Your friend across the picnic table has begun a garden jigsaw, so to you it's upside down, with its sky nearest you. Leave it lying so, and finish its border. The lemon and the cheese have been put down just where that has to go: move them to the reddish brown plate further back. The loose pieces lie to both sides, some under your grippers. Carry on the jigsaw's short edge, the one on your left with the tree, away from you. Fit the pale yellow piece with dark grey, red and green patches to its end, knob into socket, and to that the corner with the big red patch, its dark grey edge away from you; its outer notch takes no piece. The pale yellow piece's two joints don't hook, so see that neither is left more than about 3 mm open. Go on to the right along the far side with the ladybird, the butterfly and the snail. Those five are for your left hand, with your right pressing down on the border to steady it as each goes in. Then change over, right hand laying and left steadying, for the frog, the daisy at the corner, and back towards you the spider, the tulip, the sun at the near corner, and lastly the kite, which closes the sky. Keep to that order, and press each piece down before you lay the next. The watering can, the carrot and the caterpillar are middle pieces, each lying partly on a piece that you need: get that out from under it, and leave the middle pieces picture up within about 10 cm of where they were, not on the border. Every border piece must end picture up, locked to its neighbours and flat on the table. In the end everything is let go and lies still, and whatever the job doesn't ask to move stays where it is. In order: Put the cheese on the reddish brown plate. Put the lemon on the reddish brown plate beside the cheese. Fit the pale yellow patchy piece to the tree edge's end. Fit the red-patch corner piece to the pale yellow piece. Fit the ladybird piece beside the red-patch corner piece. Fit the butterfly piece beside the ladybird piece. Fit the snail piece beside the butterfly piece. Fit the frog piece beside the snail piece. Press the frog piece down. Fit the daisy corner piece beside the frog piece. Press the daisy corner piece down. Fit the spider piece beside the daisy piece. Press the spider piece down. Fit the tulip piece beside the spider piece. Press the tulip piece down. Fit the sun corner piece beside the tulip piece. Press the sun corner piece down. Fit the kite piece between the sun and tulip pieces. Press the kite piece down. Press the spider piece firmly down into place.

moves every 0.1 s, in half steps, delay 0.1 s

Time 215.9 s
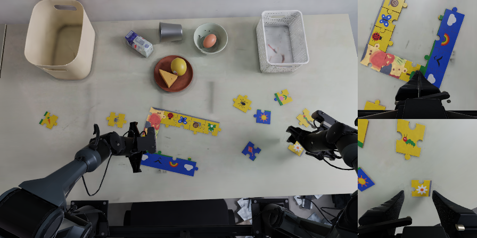C578 R603701269499600501581501442067 L471706268535593505509501400000

R508496503 L494508494
R507496504 L494508494
R506496503 L496508493
L496508493
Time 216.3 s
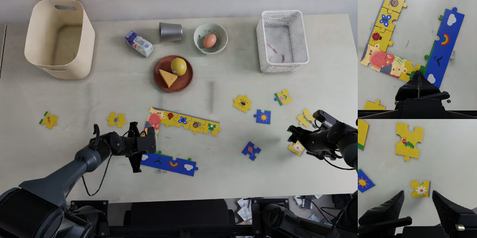C578 R604701270500600501581501441067 L471706268535593505509501400000

L496508493
L496508493
L494508494
L494508494
L496508493
R501510493 L496508493
R503520489 L496508493
R501528487 L496508493
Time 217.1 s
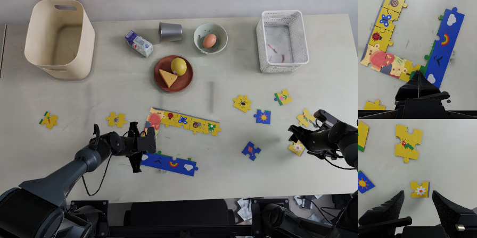C578 R605701269500600501581501441067 L471706268535593505509501400000

R501530490 L496508493
R500526494 L494508494
R500520497497498500500 L494508494
R500516497 L496508493
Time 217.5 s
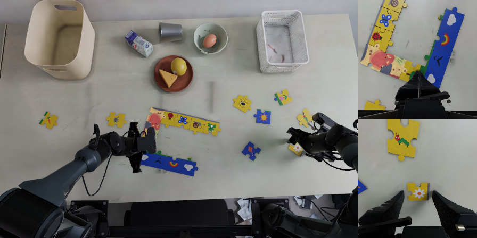C578 R605705268500600500580501440067 L471706268535593505509501400000

R499514496 L496508493
R499508501 L496508493
R499506501 L496508493
R499506501 L496508493
R499506501 L496508493
R499506501503500500495 L494508494
R499506501503500500495 L494508494
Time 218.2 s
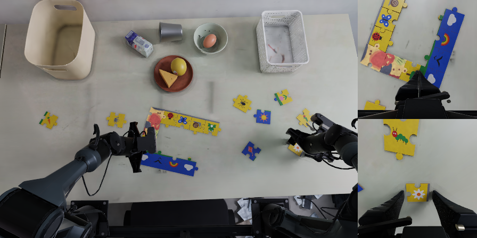C578 R605706268499600499581500441066 L471706268535593505509501400000

R499506501501500499495 L496508493
R499506499500500500495 L496508493
R497506497500500500495 L496508493
R499506496500500500495 L494508494
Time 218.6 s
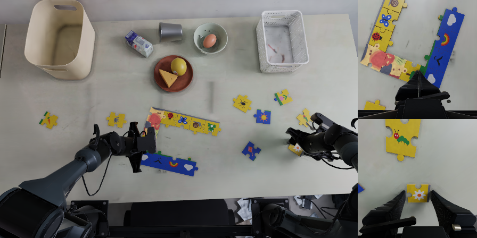C578 R605706268500600500581500441059 L471706268535593505509501400000

R499506496500500500495 L496508493
R499506496499500501495 L496508493
R497506494499500501495 L496508493
R499506493499500501495 L496508493
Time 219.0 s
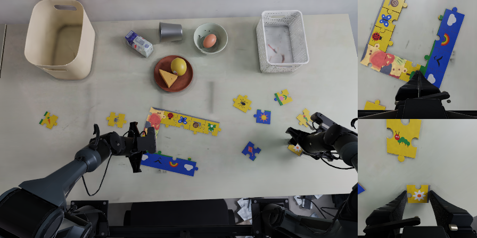C578 R605706269500600501581501441053 L471706268535593505509501400000

R499506493499500501495 L494508494
R499506493499500501495 L494508494
R499506493499500501509 L496508493
R499504493 L496508493
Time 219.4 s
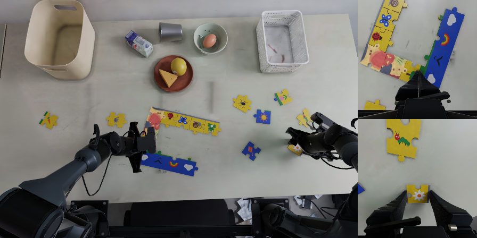C578 R605706269500600501581501441052 L471706268535593505509501400000

R499504493 L496508493
R499492493 L496508493
R499478493500500500500 L494508494
R499466493 L494508494
R496454496 L496508493
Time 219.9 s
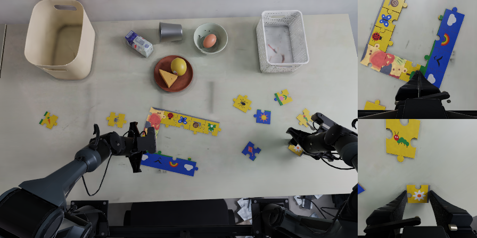C578 R606706268500600501581501441053 L471706268535593505509501400000

R497462497 L496508493
R499472501 L496508493
R500480506 L496508493
R500482506 L496508493
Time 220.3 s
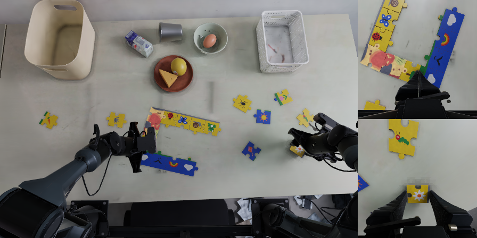C578 R605702267499600500581500441053 L471706268535593505509501400000

R500484506 L494508494
R500484506 L494508494
R500486506 L496508493
R500492503 L496508493
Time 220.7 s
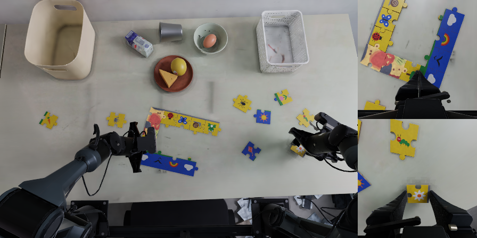C578 R606701268500600501581501441053 L471706268535593505509501400000

L496508493
L496508493
L494508494
L494508494
L496508493
R487494504500484500500 L496508493
R476488507500468500500 L496508493
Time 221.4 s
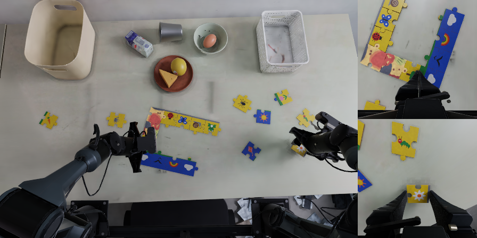C578 R606700268500600501581501442053 L471706268535593505509501400000

R460490511500458500500 L494508494
R449494514500454500500 L496508493
R443498517500452500500 L496508493
R441502514499452499500 L496508493
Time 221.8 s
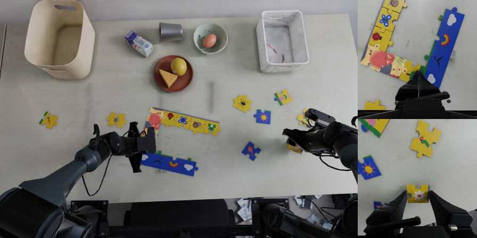C578 R600698270500600502592500462053 L471706268535593505509501400000

R441504511499452499500 L496508493
R439504510497452500500 L496508493
R441504508497452500500 L494508494
R441504508497450500500 L494508494
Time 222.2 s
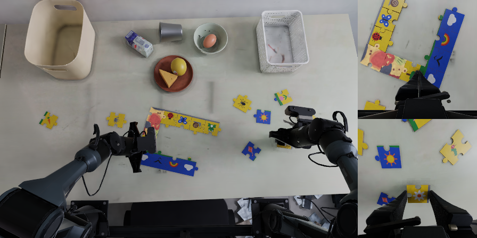C578 R590698273500600502599500489053 L471706268535593505509501400000

R441504508497452500500 L496508493
R441504511499452499500 L496508493
R442504512500452500500 L496508493
R442506512499452501500 L496508493
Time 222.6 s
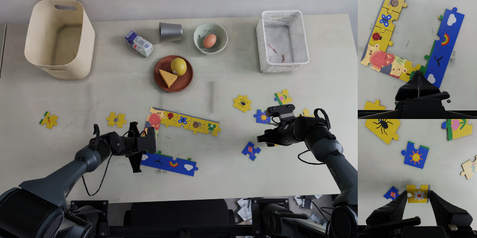C578 R580698275500600502599500517053 L471706268535593505509501400000

R442508512497452500500 L496508493
R441508514497452500500 L494508494
R441506514497452500500 L494508494
R441506511497452500500 L496508493
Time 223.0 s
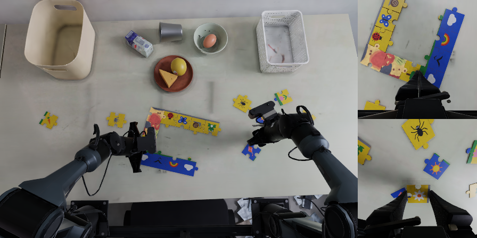C578 R572698277500600502591499541053 L471706268535593505509501400000

R441506511497452500500 L496508493
R441508511497452500500 L496508493
R441508511497452500500 L496508493
R439508510496452499500 L496508493
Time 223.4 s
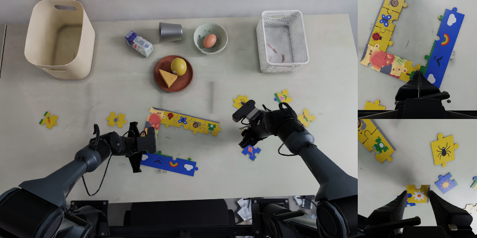C578 R561698280500600502574499568053 L471706268535593505509501400000

R439508510496452499500 L494508494
R441506511497452500500 L494508494
R445510510497454500500 L496508493
R449514508497460500500 L496508493
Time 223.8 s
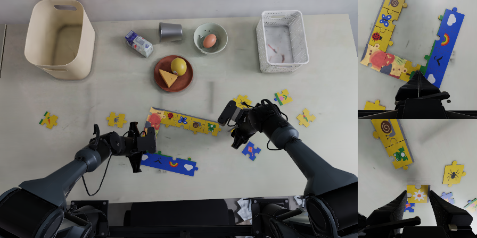C578 R551698283499600502552498585053 L471706268535593505509501400000

R459516504496468499500 L496508493
R466518503496470499500 L496508493
R473520501499472499500 L496508493
R479520501499474499500 L496508493
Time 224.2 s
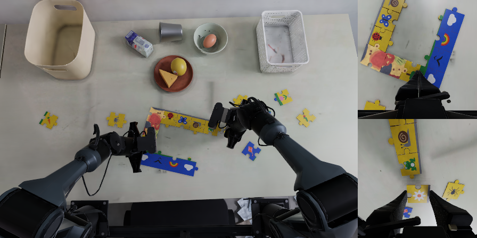C578 R545699284499600501534499594053 L471706268535593505509501400000

R483518503499478499500 L494508494
R487516501499486499500 L494508494
R490516499500494500500 L496508493
R492516497 L496508493
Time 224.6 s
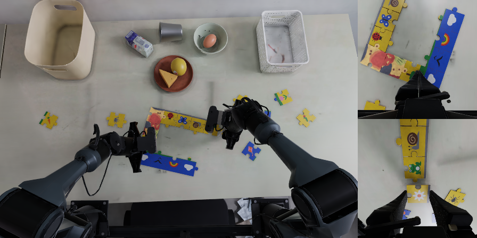C578 R543701284500600500524500597053 L471706268535593505509501400000

R493518499 L494508494
R494520497 L494508494
R496520496 L496508493
R497518494 L496508493
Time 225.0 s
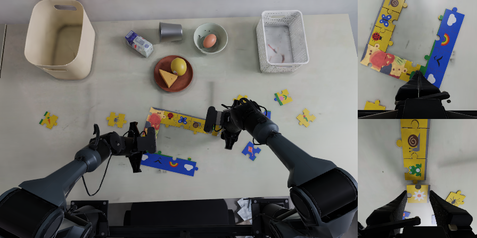C578 R542701284500600501523499597053 L471706268535593505509501400000

R497518494 L496508493
R499516496 L496508493
R499514496 L496508493
R499514496 L496508493
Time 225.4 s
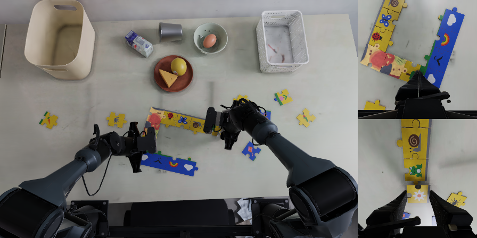C578 R542702284500600501522499597053 L471706268535593505509501400000

R499514496 L494508494
R500512497 L494508494
R500506497 L496508493
L496508493
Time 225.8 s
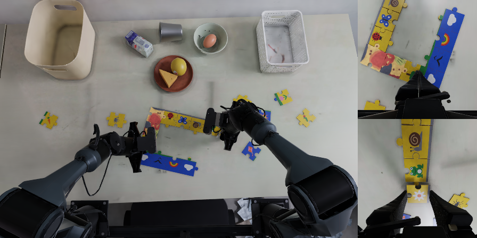C578 R542704284500600500522500597053 L471706268535593505509501400000

L496508493
L496508493
L496508493
L494508494
L494508494
L496508493
R499502499 L496508493
R499502499 L496508493
R496504499 L496508493
R496504499 L496508493
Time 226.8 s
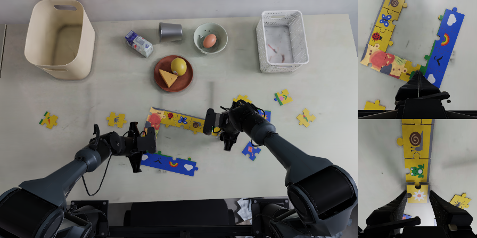C578 R541704283500600500523500597053 L471706268535593505509501400000

R497504497 L494508494
R497506497 L494508494
R499506499 L496508493
R499506499 L496508493
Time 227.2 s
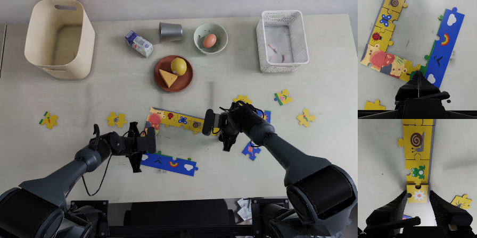C578 R541704283500600501523500597053 L471706268535593505509501400000

R500504500 L496508493
R500504500 L496508493
R500506500 L494508494
R500508500 L494508494
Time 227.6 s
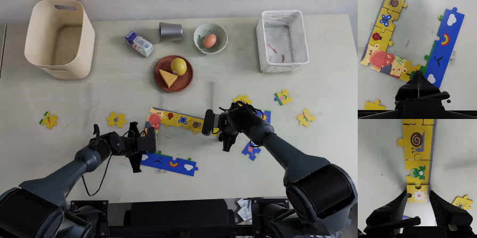C578 R541705283500600501523500597053 L471706268535593505509501400000

R500506500 L496508493
L496508493
L496508493
L496508493
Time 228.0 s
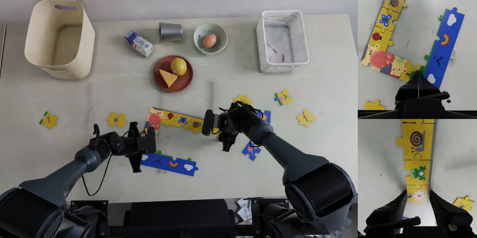C578 R541706283500600500523500597053 L471706268535593505509501400000

L496508493
L494508494
L494508494
L496508493
L496508493
L496508493
L496508493
L494508494
L494508494
R500500500499500501490 L496508493
R500498500 L496508493
R500498500500500500509 L496508493
R500498500500500500509 L496508493
R500498500500500500506 L496508493
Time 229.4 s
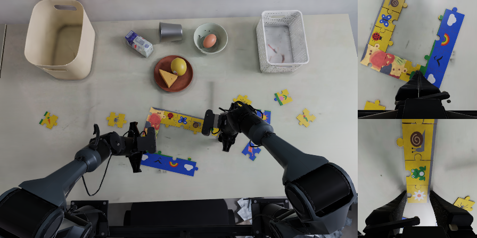C578 R541706283500600500523500597056 L471706268535593505509501400000

L494508494
L494508494
L496508493
R501478499 L496508493
R501456499 L496508493
R497460500 L496508493
R494474503 L496508493
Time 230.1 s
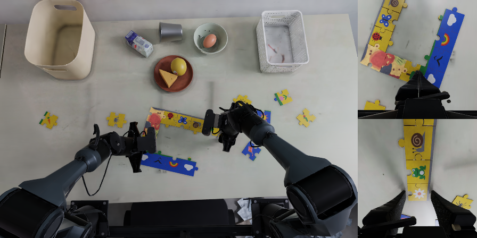C578 R541703283500600500523500597060 L471706268535593505509501400000

R494492503500500500460 L494508494
R496502501500500500460 L494508494
R496510501500500500471 L496508493
R497514503500500500490 L496508493
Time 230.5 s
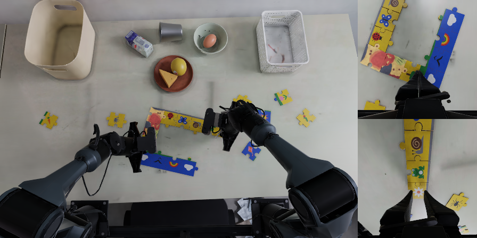C578 R540702283500600500523500597022 L471706268535593505509501400000

R497512503 L496508493
R497508503 L494508494
R496504501 L494508494
L496508493
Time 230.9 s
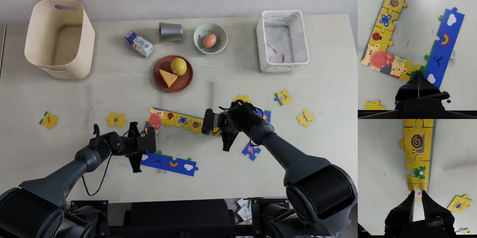C578 R541704283500600499523501597016 L471706268535593505509501400000

L496508493
L496508493
R500508500 L494508494
R500512500 L496508493
R501516499 L496508493
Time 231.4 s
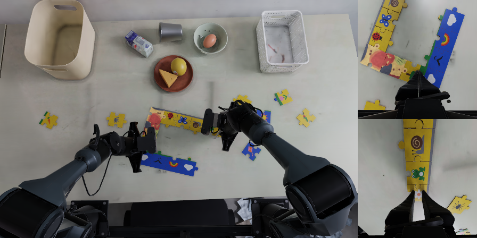C578 R540704283500600500523500597016 L471706268535593505509501400000

R501516496 L496508493
R501512496 L494508494
R503510497 L494508494
R501508496 L496508493
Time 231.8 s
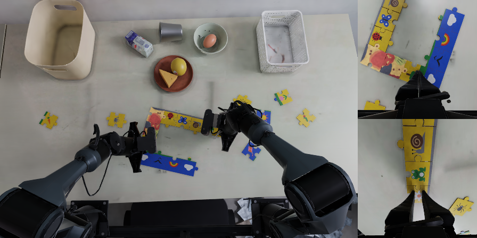C578 R540705283500600500523500597016 L471706268535593505509501400000

R501508496 L496508493
R501510496 L496508493
R501510496 L496508493
R501508496 L496508493
R501508496 L494508494
R501510496 L494508494
R501510496 L496508493
R503508497 L496508493
R501510496 L496508493
R501510496 L494508494
R501508496 L494508494
R501484496 L496508493
R501458496 L496508493
R503458494 L496508493
R503464497 L496508493
R517472520499510496540 L496508493
R529474541497518492540 L494508494
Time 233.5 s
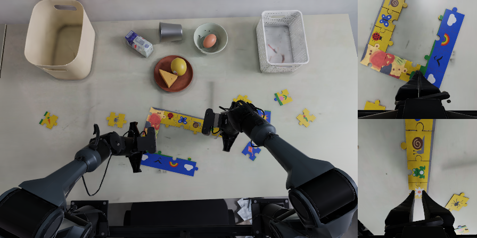C578 R540701283500600500523500597024 L471706268535593505509501400000

R545478560497522489540 L494508494
R558488567496522487526 L496508493
R559494563494520486513 L496508493
R558496561494518486500 L496508493
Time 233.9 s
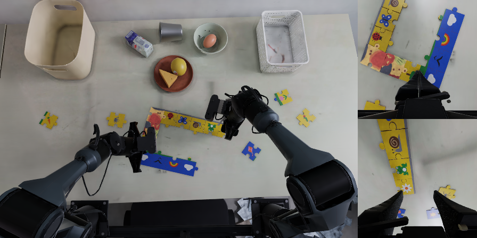C578 R545699292504600499534500594074 L471706268535593505509501400000

R553496557494516489500 L496508493
R548494548496516490500 L496508493
R542494540494514491500 L494508494
R531494526496510493500 L494508494
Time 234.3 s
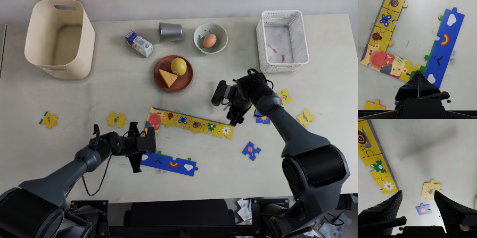C578 R551699301508600497541500591076 L471706268535593505509501400000

R528496520496508493500 L494508494
R525498517496508493500 L496508493
R525500517496508493500 L496508493
R525500514496508493500 L496508493
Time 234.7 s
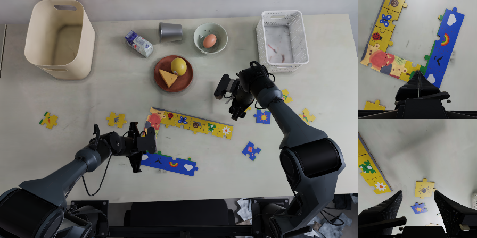C578 R555700306510599494546500589076 L471706268535593505509501400000

R524498513497508494500 L496508493
R523498514497508494500 L496508493
R523496514497508494500 L496508493
R521496510497508494500 L494508494
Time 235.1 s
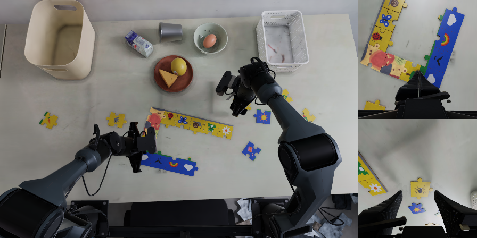C578 R557701308512599493549500587076 L471706268535593505509501400000

R517494506497506494500 L494508494
R513494501 L496508493
R511494500 L496508493
R511494500 L496508493
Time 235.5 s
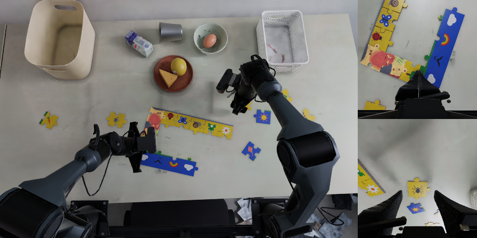C578 R558701309513599492552500586076 L471706268535593505509501400000

R511494500 L496508493
R510494499 L496508493
R507496499 L494508494
R503498500 L494508494
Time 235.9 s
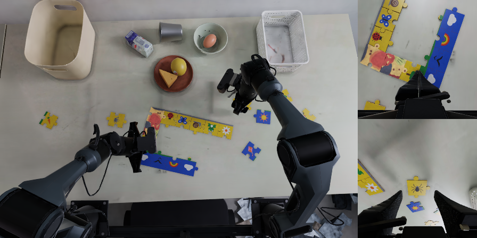C578 R559701309514599491552500585076 L471706268535593505509501400000

L496508493
L496508493
L496508493
L494508494
L494508494
R503508500 L496508493
R506518500 L496508493
R506524500 L496508493
R503530500 L496508493
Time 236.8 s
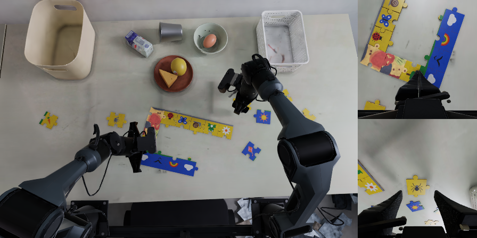C578 R559701309514599491552501585076 L471706268535593505509501400000

R501528501 L496508493
R500526503499500501500 L494508494
R500522500 L494508494
R499518501 L496508493
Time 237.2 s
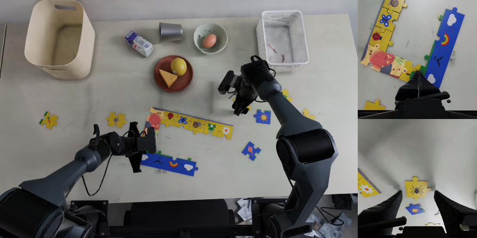C578 R560704309515598489553501585076 L471706268535593505509501400000

R497512503 L496508493
R497510503 L496508493
R497508503 L494508494
R497508503 L494508494
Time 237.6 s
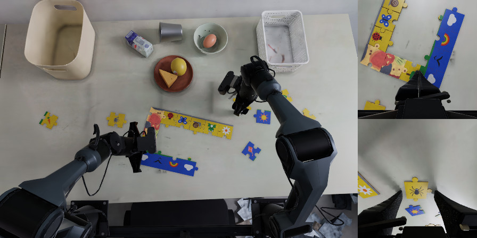C578 R560705309515598489553502585076 L471706268535593505509501400000

R497508503501498501495 L496508493
R497506500501498501495 L496508493
R499506499500500500495 L496508493
R499506499500500500495 L496508493
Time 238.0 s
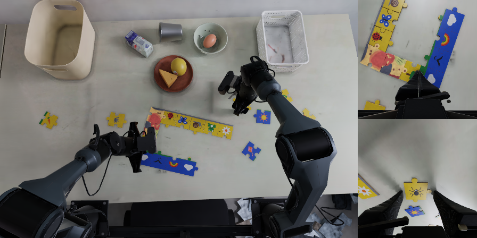C578 R560706309514598489553502585072 L471706268535593505509501400000

R499504501500500500495 L496508493
R499504501500498500495 L496508493
R500504500500498500495 L494508494
R500504500500500500495 L494508494
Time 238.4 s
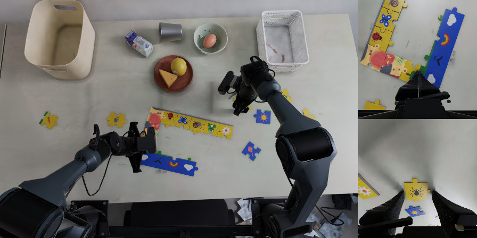C578 R560706309514598489553502585065 L471706268535593505509501400000

R500504500500500500495 L494508494
R500504500500500500495 L496508493
R500504500500500500495 L496508493
R500502500500500500495 L496508493
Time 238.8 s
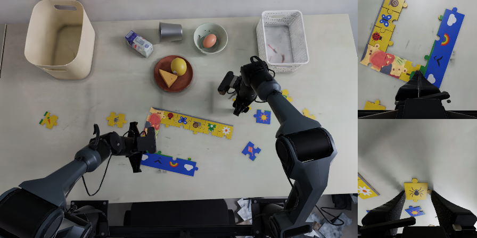C578 R560706309514598489552502585061 L471706268535593505509501400000

R500502500500500500495 L496508493
R500504500500500500509 L496508493
L496508493
R500490500 L494508494
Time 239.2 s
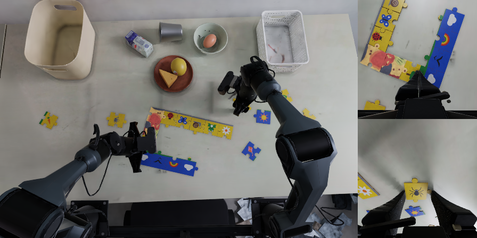C578 R560706309514598489552502585061 L471706268535593505509501400000

R500476500503500500500 L494508494
R500464500 L496508493
R501452499 L496508493
R501454499 L496508493
R500460500 L494508494
R501466499 L496508493
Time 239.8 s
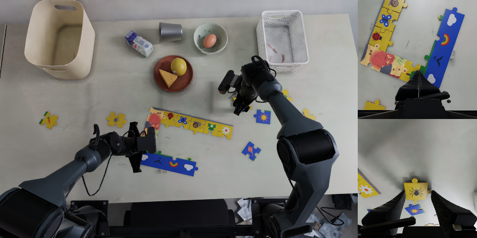C578 R560704309514599491552500585061 L471706268535593505509501400000

R500470497 L496508493
R500470497 L496508493
R500470497 L494508494
R500474500 L494508494
